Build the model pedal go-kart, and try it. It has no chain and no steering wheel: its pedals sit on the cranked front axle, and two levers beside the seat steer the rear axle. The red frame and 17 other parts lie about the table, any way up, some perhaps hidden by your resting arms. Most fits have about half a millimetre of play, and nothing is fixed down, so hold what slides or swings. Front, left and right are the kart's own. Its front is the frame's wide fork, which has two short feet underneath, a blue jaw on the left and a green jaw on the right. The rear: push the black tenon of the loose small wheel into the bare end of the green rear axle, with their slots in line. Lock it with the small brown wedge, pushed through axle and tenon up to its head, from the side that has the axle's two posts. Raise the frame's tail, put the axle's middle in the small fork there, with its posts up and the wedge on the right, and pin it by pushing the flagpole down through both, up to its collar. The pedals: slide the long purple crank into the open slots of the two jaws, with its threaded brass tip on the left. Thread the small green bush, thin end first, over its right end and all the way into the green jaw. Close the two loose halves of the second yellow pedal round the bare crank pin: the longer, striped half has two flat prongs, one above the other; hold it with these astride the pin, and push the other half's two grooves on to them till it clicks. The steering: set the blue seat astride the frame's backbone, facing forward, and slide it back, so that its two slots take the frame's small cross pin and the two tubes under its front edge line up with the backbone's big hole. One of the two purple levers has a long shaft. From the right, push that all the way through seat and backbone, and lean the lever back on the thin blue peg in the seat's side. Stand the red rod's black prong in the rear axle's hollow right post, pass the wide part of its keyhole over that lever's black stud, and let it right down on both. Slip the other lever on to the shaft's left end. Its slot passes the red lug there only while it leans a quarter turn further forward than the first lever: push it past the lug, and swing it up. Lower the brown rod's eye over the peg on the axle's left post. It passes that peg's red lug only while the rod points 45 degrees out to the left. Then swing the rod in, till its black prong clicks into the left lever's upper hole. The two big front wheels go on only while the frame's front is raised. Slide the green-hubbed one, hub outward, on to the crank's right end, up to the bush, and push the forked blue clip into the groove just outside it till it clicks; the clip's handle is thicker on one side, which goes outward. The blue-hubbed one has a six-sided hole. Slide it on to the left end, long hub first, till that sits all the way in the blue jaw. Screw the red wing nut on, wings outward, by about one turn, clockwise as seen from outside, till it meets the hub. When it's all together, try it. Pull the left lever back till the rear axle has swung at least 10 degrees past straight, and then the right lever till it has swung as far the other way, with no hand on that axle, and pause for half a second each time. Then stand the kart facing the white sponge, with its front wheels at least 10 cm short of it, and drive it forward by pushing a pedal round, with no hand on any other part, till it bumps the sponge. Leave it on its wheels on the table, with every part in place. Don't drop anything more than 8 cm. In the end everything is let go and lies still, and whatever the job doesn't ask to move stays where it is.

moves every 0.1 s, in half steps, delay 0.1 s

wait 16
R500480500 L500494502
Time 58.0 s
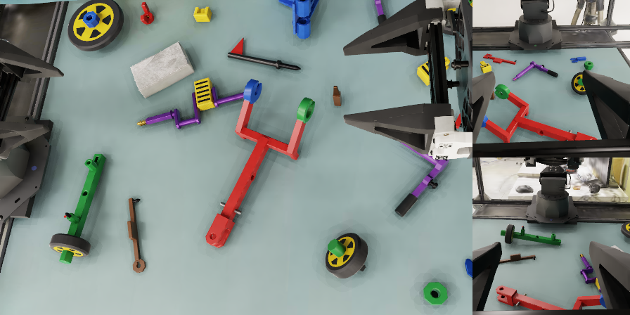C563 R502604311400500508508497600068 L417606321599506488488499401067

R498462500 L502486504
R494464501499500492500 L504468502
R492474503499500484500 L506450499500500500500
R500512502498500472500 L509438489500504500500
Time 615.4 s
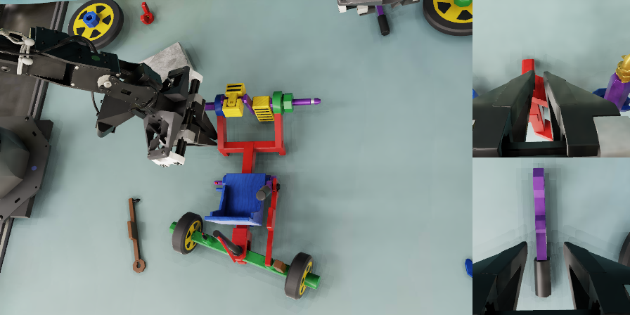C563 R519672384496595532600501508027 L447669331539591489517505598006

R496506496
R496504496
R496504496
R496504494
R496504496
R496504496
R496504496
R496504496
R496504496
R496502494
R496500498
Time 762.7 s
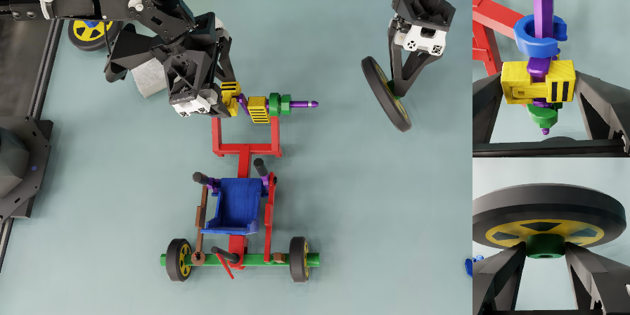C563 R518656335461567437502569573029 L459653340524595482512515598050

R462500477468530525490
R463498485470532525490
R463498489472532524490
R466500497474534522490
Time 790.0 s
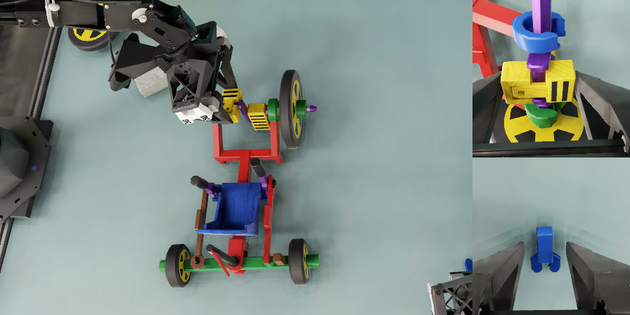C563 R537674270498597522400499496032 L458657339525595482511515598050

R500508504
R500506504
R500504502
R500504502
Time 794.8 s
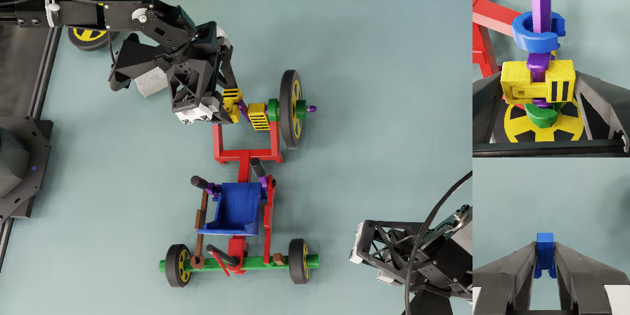C563 R509663275467595500412470536011 L458657339525595482511515598050

R436488554478532528490
R439488555478532528490
R445486559478532528490
R447486565476532528490
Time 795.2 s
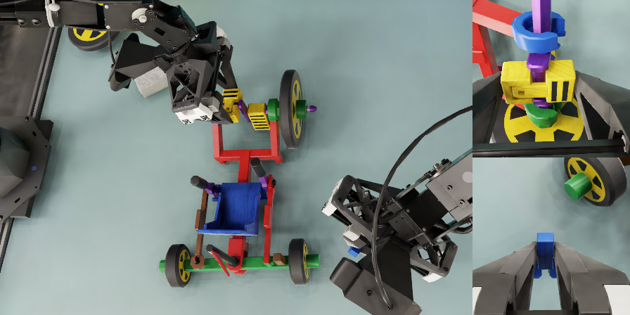C563 R497662286451587496428462558011 L458657339525595482511515598050

R466492573482532522490
R481498580485534517490
R491500557491524511490
R489494541491518511490
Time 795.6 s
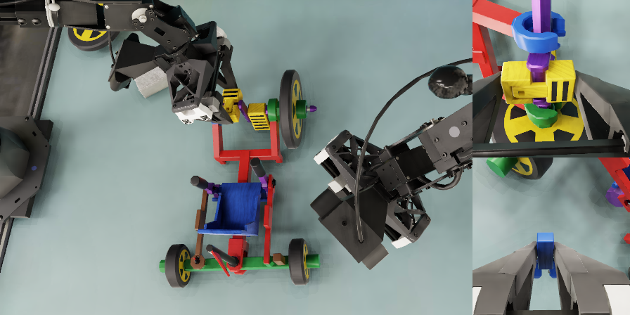C563 R493662297443582498443462572011 L458657339525595482511515598050

R487490531489516513490
R466472507484506525490
R454458484485500535490
R462460475484492527490
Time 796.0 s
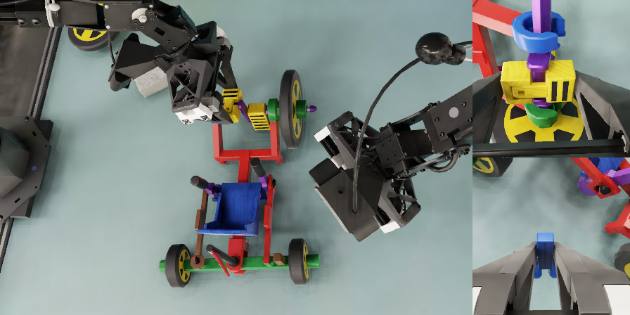C563 R490660301435576498452461579011 L458657339525595482511515598050

R488484503489500511490
R507504534496506498490
R505498562493516507490
R496486571485522517490
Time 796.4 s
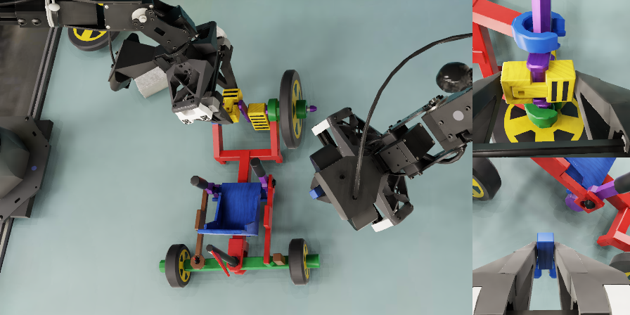C563 R488659303430571495458464583011 L458657339525595482511515598050

R494476571478526528490
R498472568475526530490
R505468564475526532490
R509468563475526530490
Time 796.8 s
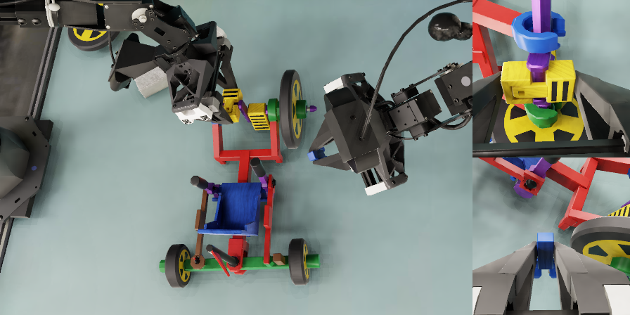C563 R488656315420560498475470592011 L458657339525595482511515598050

R515466559475524532490
R519462557475524532490
R523460552475522534490
R522458548475522534490
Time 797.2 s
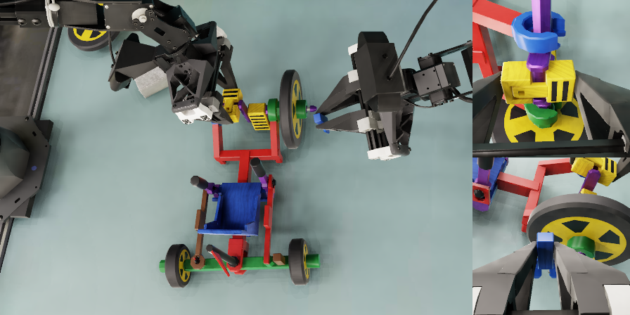C563 R491651326411545503494482598011 L458657339525595482511515598050

R516462545477520534490
R510466541477518532490
R494482529484512521490
R483494517493506511490
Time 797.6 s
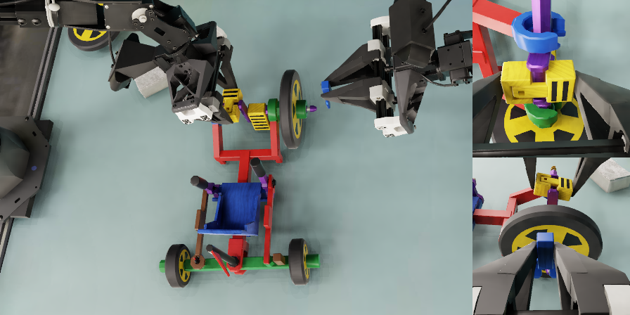C563 R494645334404528509508496600011 L458657339525595482511515598050

R479500508
R474496504
R478494504
R478494504
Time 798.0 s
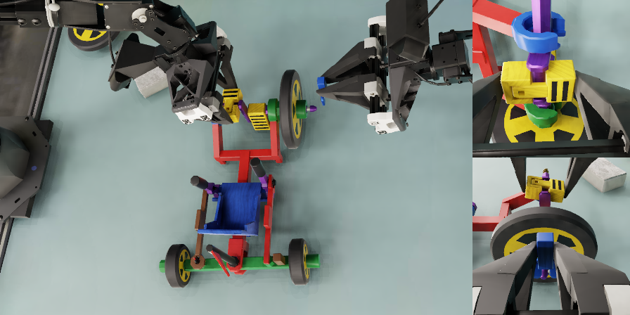C563 R492646335404527510510499599011 L458657339525595482511515598050

R476494504
R474496502
R478492502
R484490501
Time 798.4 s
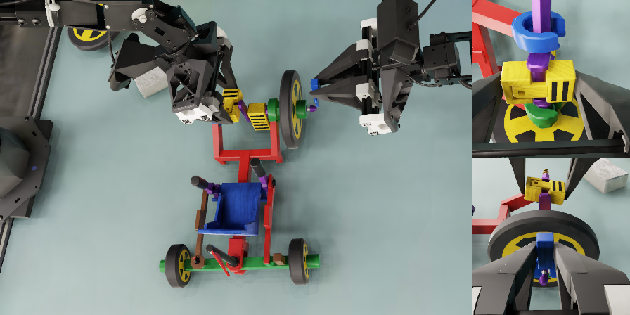C563 R490647336404527510510499599011 L458657339525595482511515598050

R488488501
R490490501
R490488501
R490490501
R490490501
R490490501
R490490501
R490490501
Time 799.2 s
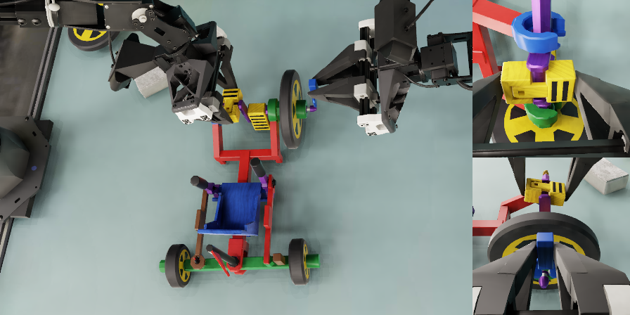C563 R489647336404527510510499599011 L458657339525595482511515598050

R492492501
R496494502
hold
hold
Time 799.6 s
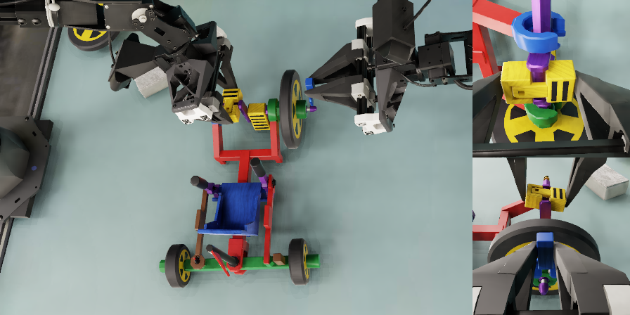C563 R489646336404526510510498600011 L458657339525595482511515598050

hold
R496502500
R494506501
R494508499498500500490
R494510499
R494510499
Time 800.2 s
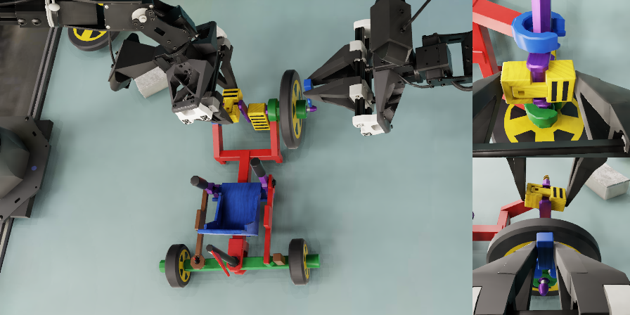C563 R488647336404526510510498600011 L458657339525595482511515598050

R494510499
R494510499
R494510497
R496506496
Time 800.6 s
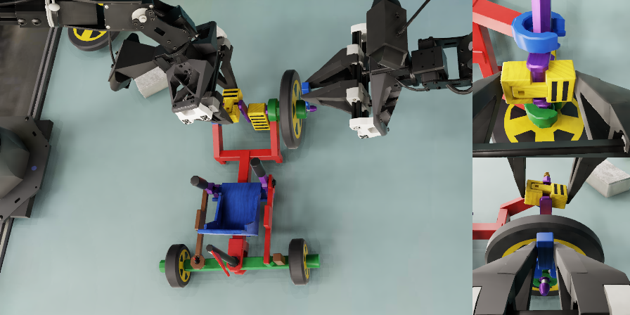C563 R487649336404526510510499600011 L458657339525595482511515598050

R498502498
hold
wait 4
R500504500498502500490
R500508500
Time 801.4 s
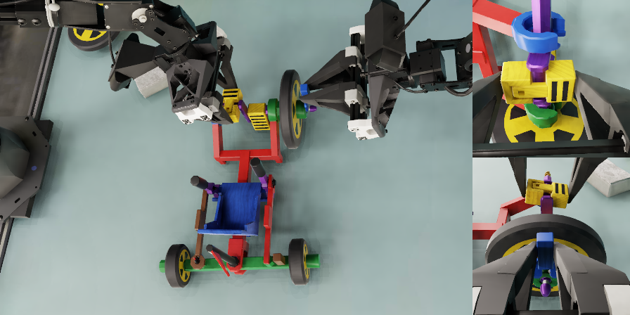C563 R486649335404526510510499600011 L458657339525595482511515598050

R502508500
R502506498
R502508498
R502510498
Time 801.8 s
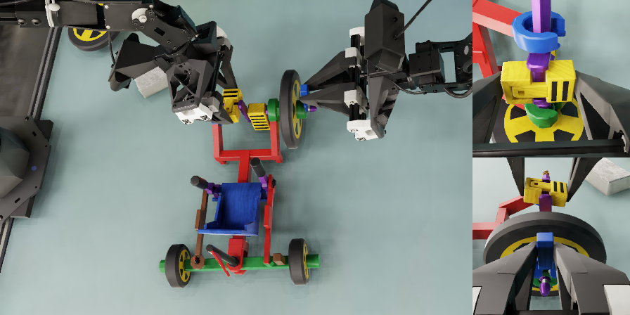C563 R486650336404525510511499599011 L458657339525595482511515598050

R504508498
R504506498
R504510498
R504510500
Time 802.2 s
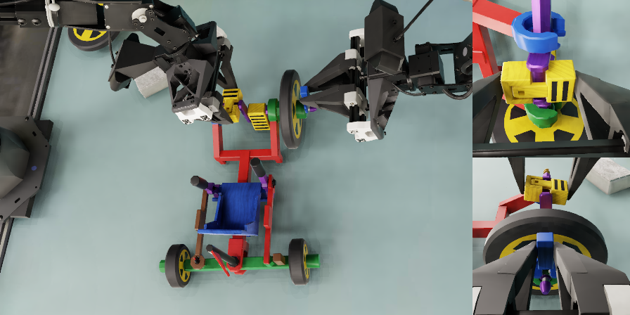C563 R486651336404525510510499599011 L458657339525595482511515598050

R504508498
R504506500
R504504498
R504504500
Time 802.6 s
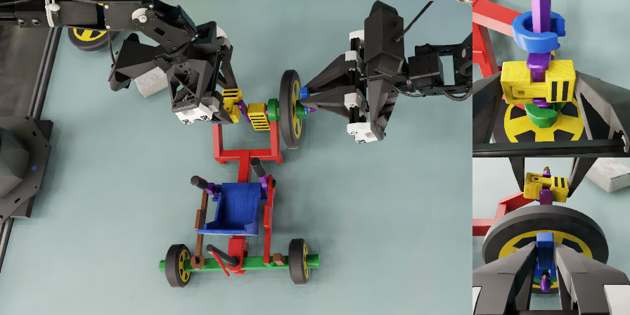C563 R486652336404525510510499599011 L458657339525595482511515598050

R504504500
R504504498
R504502498
R504502498
R504502498
R504502498
R504502498
R504502500
R504502498
R504502498
R504502498
R504502498
R504502498
R502502498
R500504498
R502502500
R502502500
R504504500
R506504499
R506502501
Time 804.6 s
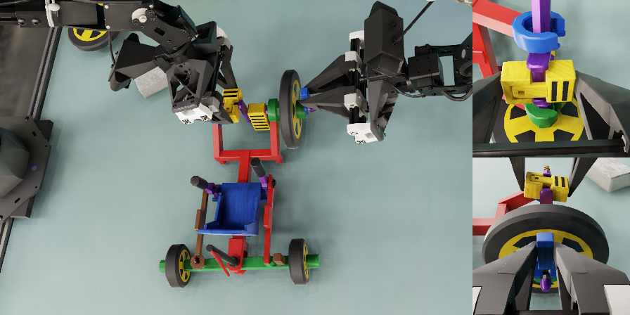C563 R486652335404525510510499599011 L458657339525595482511515598050

R504502500
R506504497
R504504498
R502504498
R502506496
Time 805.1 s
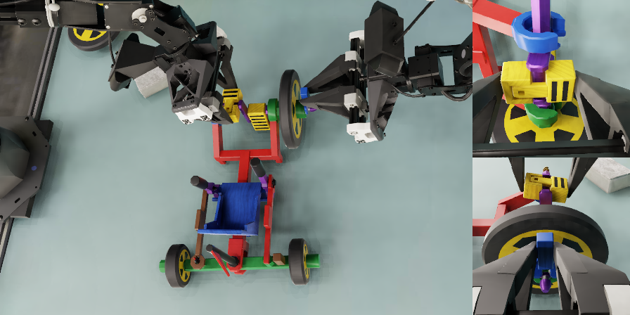C563 R486652336404525510511499599011 L458657339525595482511515598050

R502504498
R502504498
R504504500
R504506498
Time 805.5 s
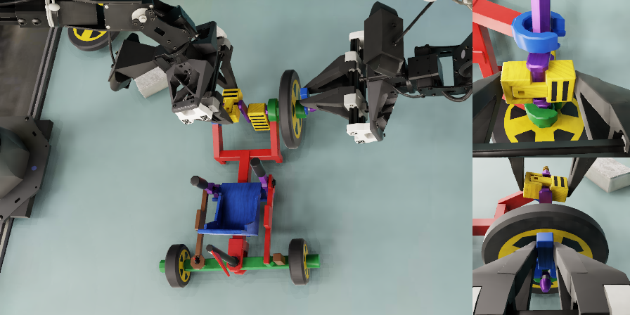C563 R486652336404525510511499599011 L458657339525595482511515598050

R504504500
R504504500
R504502500
R504502500
R504502500
R504502500
R504502500
R504502500
R504502500
R504502500
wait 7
R502504500
R500504502
R502508502
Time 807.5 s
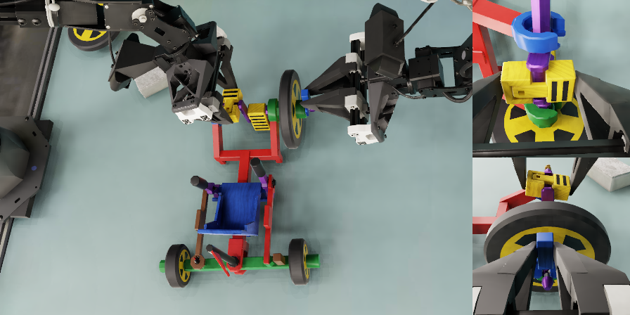C563 R486652335404525510510499599011 L458657339525595482511515598050

R502510502
R500510502
R500512502
R500512502
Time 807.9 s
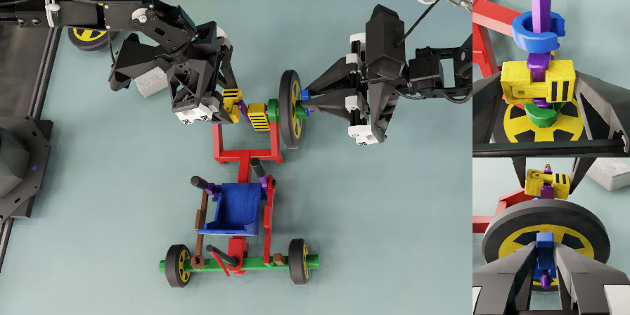C563 R486653335404525510510499599011 L458657339525595482511515598050

R502512500
R502512500
R502512500
R502514500
